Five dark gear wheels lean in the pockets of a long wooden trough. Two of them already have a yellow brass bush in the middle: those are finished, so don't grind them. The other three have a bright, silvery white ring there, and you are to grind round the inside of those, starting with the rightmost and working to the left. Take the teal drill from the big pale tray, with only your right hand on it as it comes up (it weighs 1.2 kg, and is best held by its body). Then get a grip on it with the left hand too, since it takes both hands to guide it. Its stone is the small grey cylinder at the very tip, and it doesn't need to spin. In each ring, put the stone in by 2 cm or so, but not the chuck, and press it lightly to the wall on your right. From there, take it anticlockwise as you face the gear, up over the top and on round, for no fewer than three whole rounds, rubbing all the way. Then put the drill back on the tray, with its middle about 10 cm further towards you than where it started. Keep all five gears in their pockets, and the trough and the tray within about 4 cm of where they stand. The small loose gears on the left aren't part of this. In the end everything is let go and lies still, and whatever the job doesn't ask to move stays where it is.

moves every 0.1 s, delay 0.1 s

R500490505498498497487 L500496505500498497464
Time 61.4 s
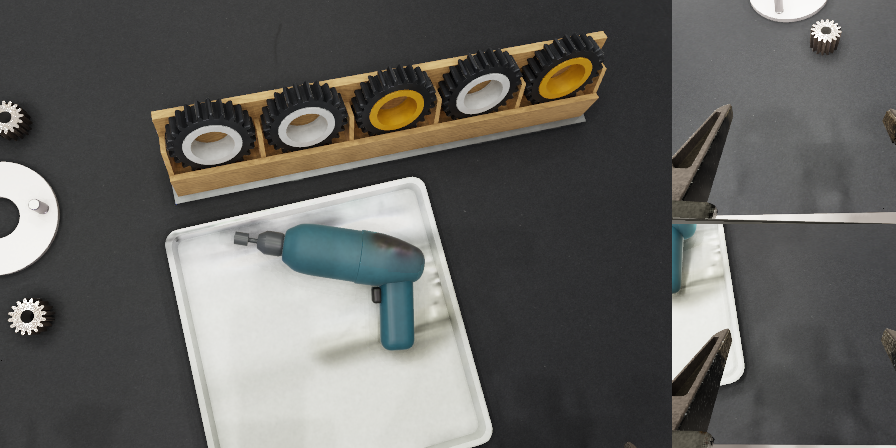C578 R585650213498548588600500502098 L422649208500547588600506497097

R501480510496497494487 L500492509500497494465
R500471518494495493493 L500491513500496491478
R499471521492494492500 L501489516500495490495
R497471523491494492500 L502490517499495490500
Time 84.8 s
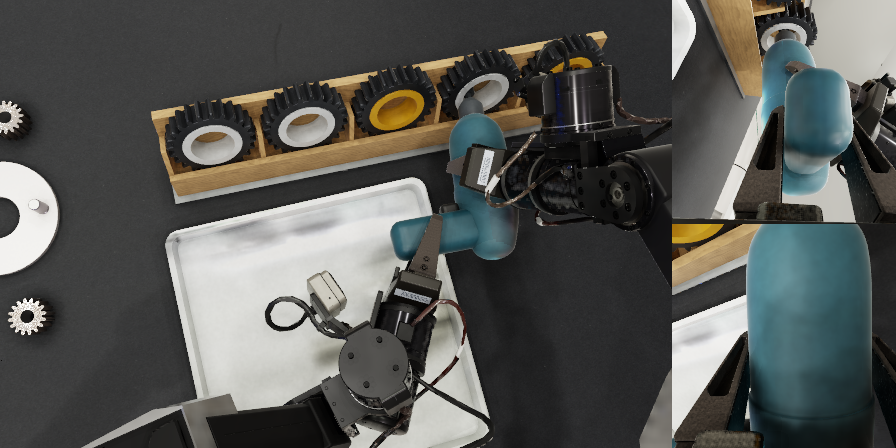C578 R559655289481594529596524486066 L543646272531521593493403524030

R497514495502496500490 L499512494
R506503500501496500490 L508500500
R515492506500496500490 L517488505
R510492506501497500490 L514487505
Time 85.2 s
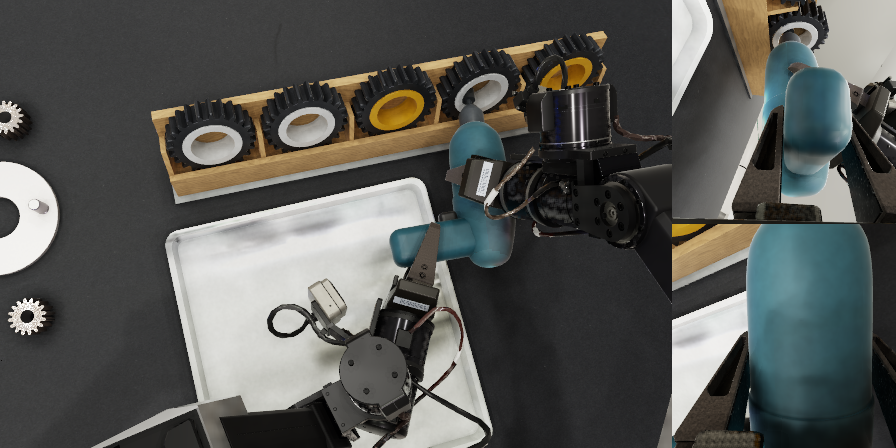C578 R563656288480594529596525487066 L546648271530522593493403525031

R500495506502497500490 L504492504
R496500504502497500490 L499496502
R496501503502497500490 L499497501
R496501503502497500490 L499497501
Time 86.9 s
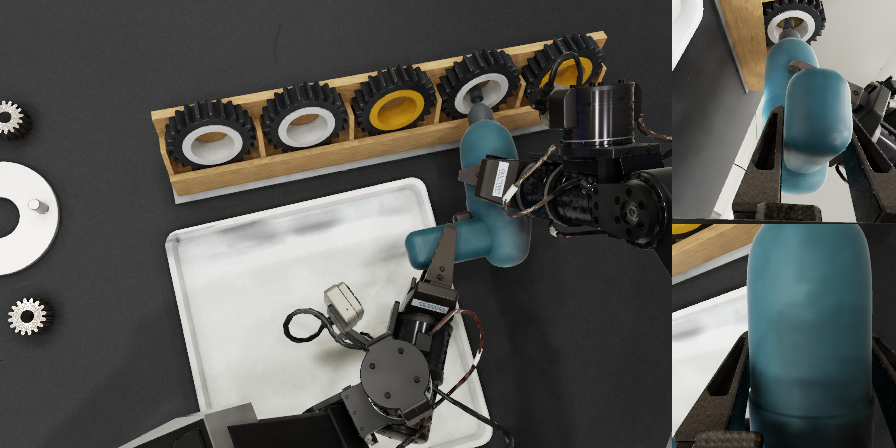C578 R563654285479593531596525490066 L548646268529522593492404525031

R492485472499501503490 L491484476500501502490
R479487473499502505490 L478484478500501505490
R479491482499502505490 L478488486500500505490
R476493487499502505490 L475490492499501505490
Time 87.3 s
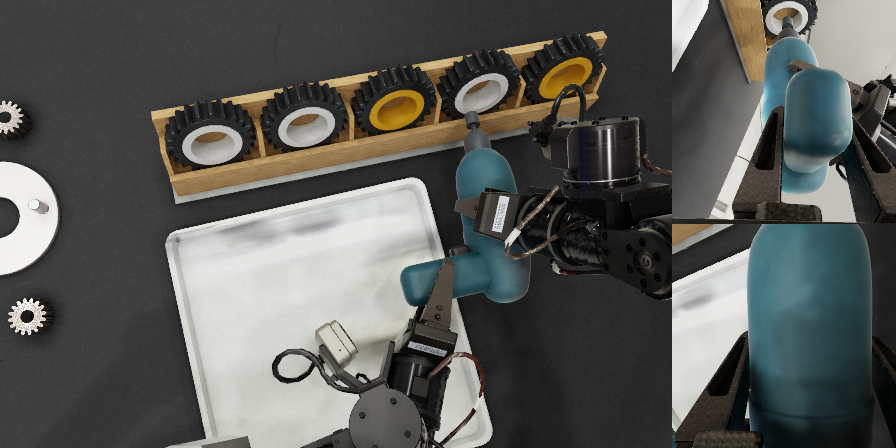C578 R558650276475592530595530490066 L543641259528523593497403525031

R469496490499502506490 L469491494499502506490
R470498492499502507490 L470491496499501506490
R469497493499501507490 L469491497500501506490
R466497493498502507490 L466491497499501507490
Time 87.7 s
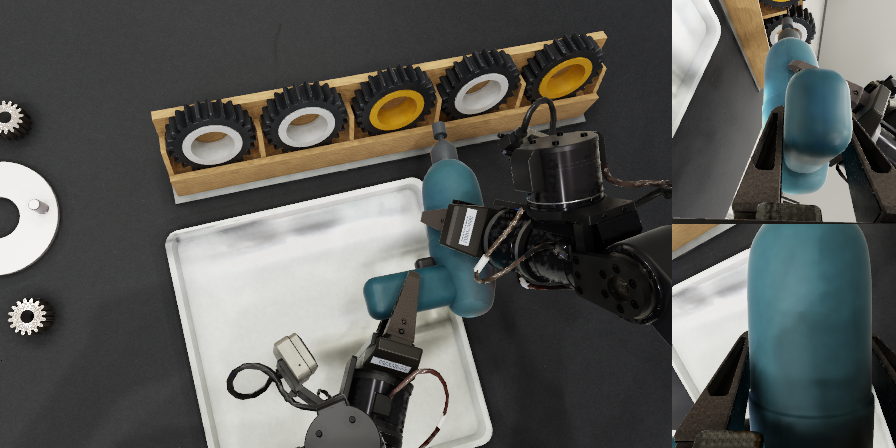C578 R548650274469590530593536487066 L533639257529526592503404527031

R469498494498501507490 L469493498499500506490
R468500495498501507490 L469493498499500506490
R465501495498501507490 L466493498499501507490
R468501496498501507490 L469494499500501506490
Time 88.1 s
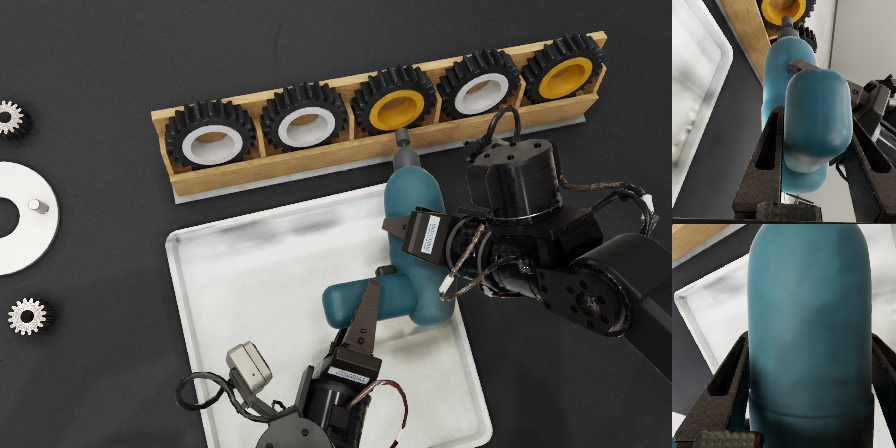C578 R535648271461588529589544485066 L521636254528531591513405528031

R467501497499501507490 L468494499500501506490
R468501496498502506490 L468495499499501506490
R469501497498502506490 L469494500499500506490
R481501499499501504490 L480495501500499504490
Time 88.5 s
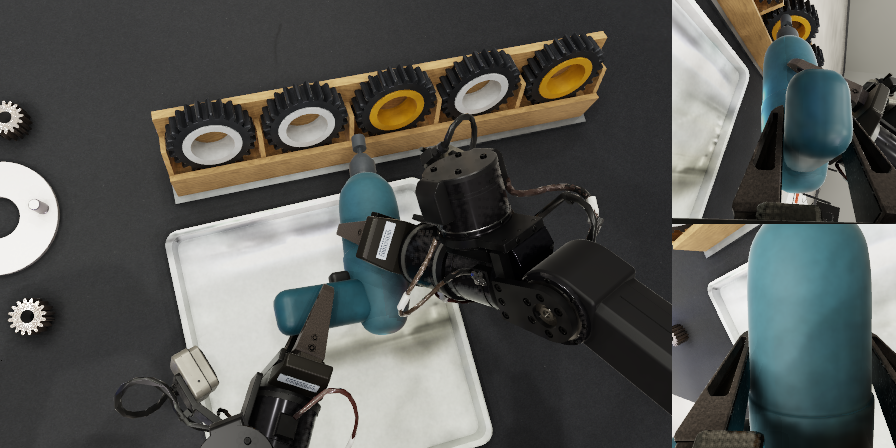C578 R523648269454585528584551483066 L510635253527534590521407529030

R484502500499501503490 L484497502500499503490
R484502500499501503490 L484498502500500503490
R484502500499501503490 L483498503500500503490
R486502500 L486497502500499503490
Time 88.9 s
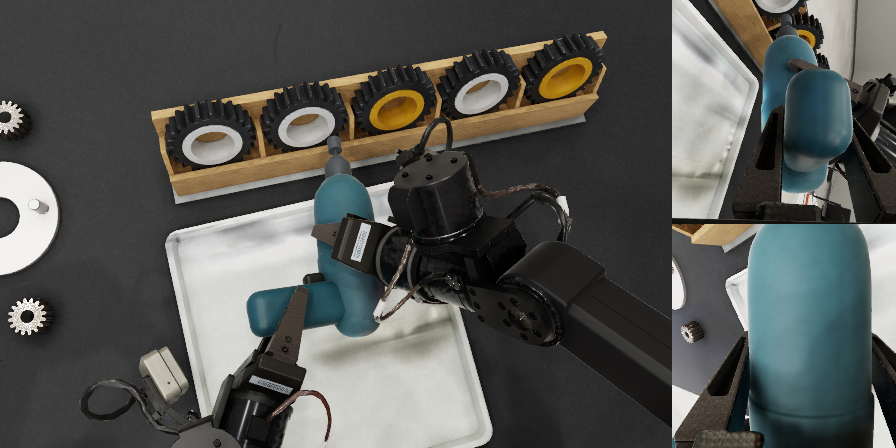C578 R518649269452583528583554483066 L505634253527535590524408529030

R489501500499501502490 L488497502
R490501501 L489498502500499502490
R490502501 L489498502
R491502500499502502490 L489498502500500502490
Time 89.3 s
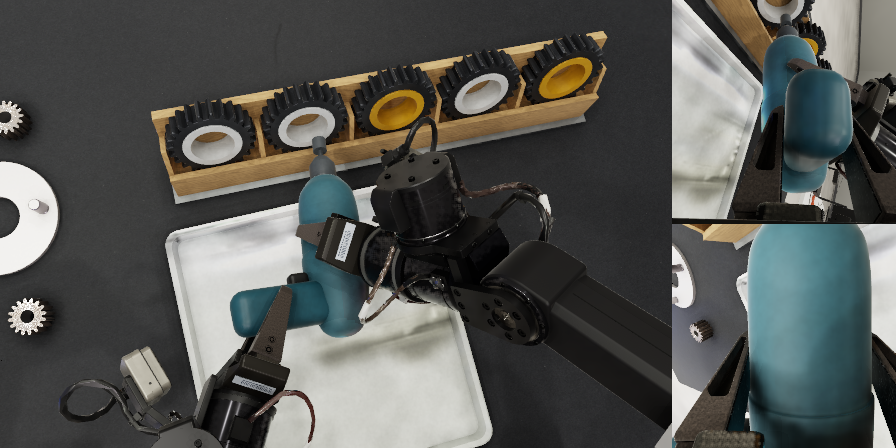C578 R514648269449582527581556483066 L502634253526536589527408530030

R491502500 L490499502
R494502500 L493499502
R497502500 L495499502
L497499502
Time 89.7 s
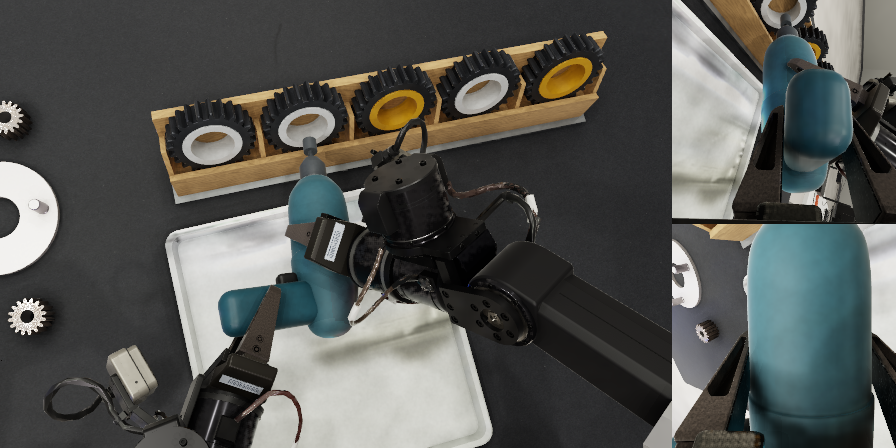C578 R512649269449581527580557482066 L500634253526537589528409530030

L497498502
L497498502
L497499502
L498499502
L498499501
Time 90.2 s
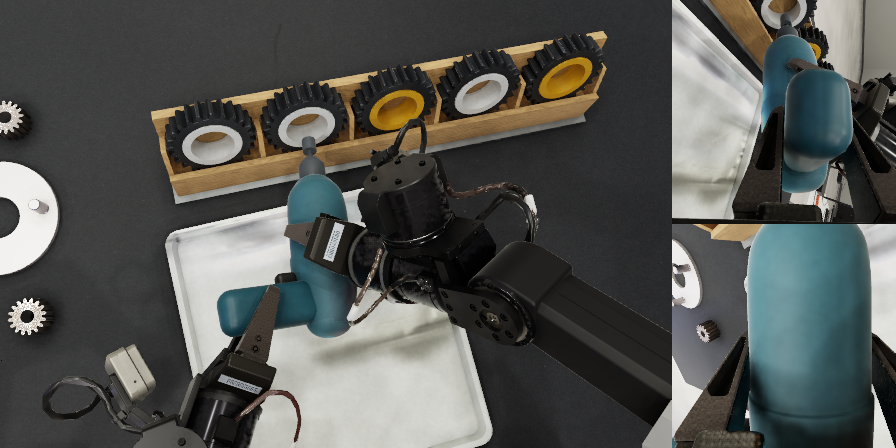C578 R511649269449581528580557481066 L499634253526537589529409530030

hold
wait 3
R501502506 L500501506
R502503511 L501503512
R501505516 L501505517
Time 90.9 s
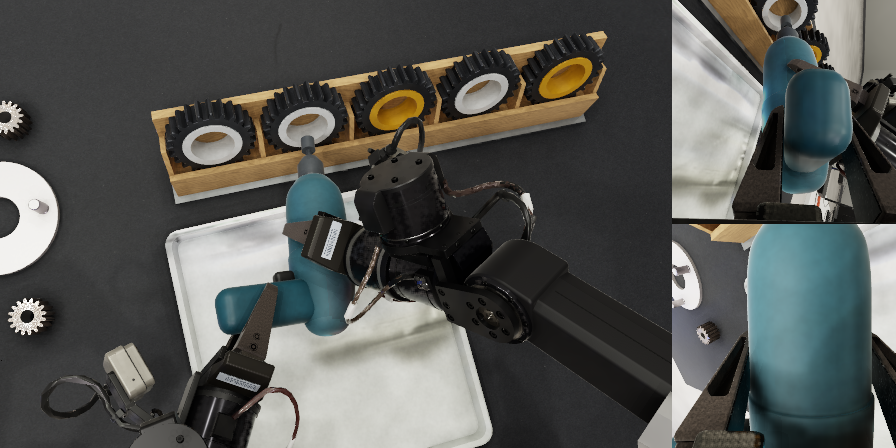C578 R511649271449581528580557481066 L499634255526537589529409529030

R500507518 L500506518
R500508517 L500507517
R502508514 L502507515
R503506508 L503505509
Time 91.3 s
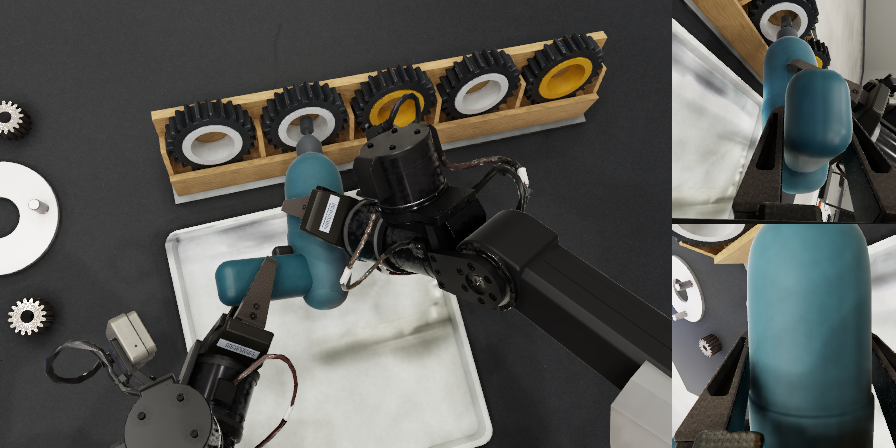C578 R511651277449581528580557481066 L499636261526537589529409529030

R506504505 L506503505
R509502503 L508502504
R509501503 L510501504
R508501502 L508501502
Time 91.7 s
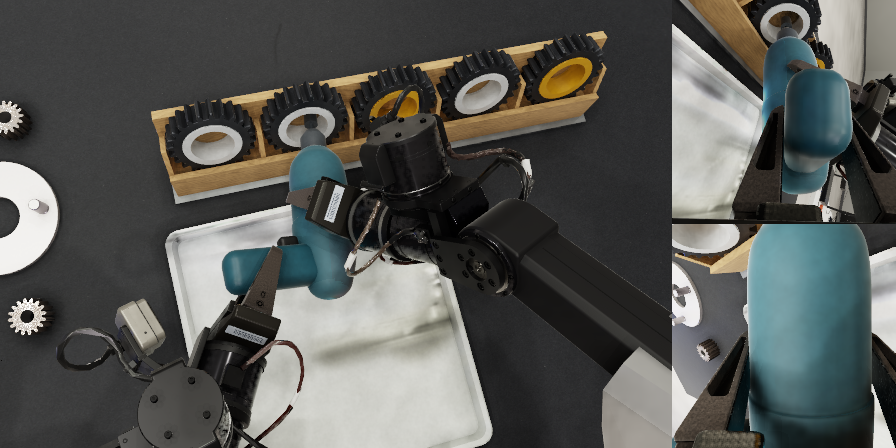C578 R513653279448581527580557481066 L501638263525537589529409530030

R509500501 L508500502
R510499501 L509499501
R510498501 L511498501
R508498500 L508498501
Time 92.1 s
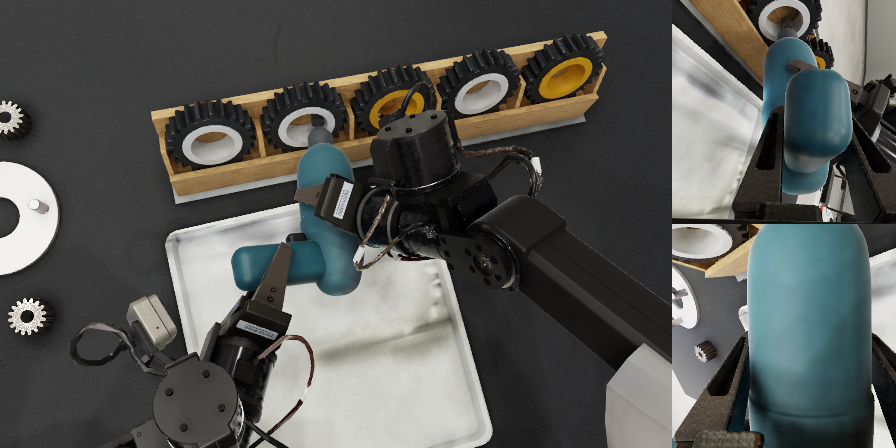C578 R514653279448581527580557481066 L503638264524538589530409530030

R507498500 L507499501
R506498500 L505499501
R505499499 L504499500
R505499499 L504500500
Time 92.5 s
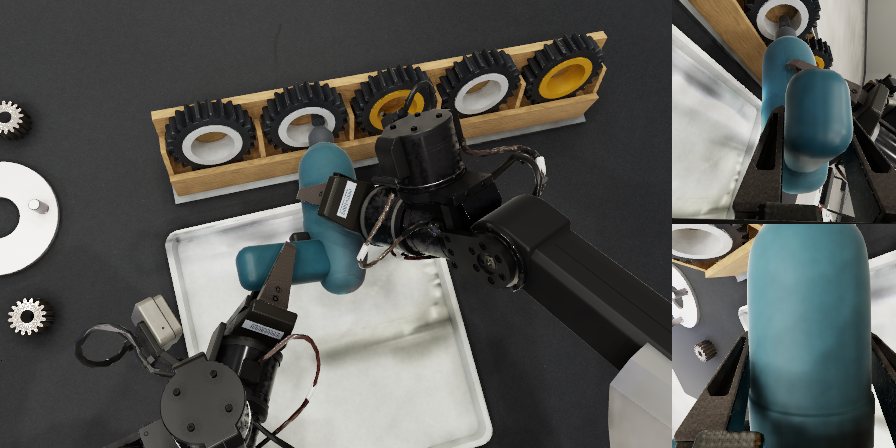C578 R515653280448581527580557482066 L503638264524538589529409530030

R505499499 L504499500
R505499499 L503500500
R503498499 L502500500
R503499499
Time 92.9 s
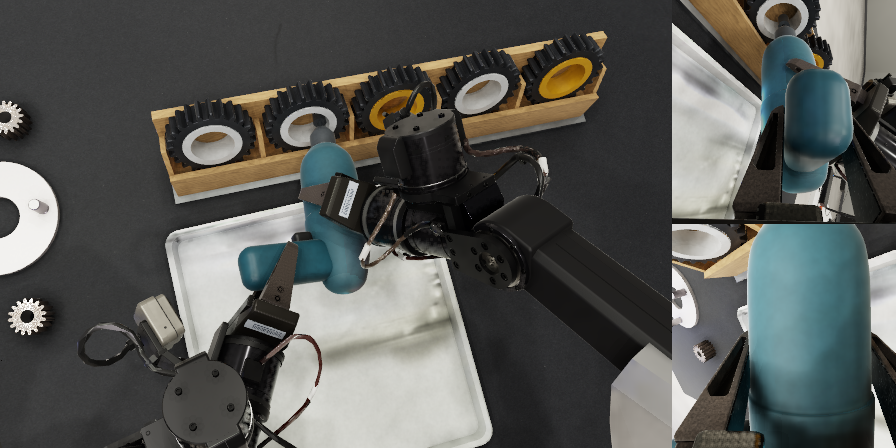C578 R515653280448581527580557482066 L504638264525537589529409530030

R502492502 L501493503
R502484505 L500486506
R494481505 L492482506
R485479505 L483480506
R478486502 L476487502
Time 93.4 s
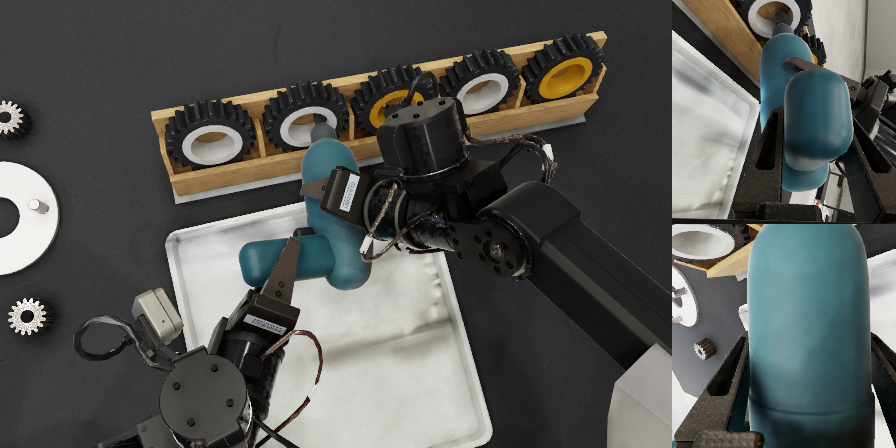C578 R515649280451583526581555480066 L503633265527538589528409530031

R472495498502500502490 L471496497
R474507493 L473507493
R476515491 L476514490
R486521490 L486520489
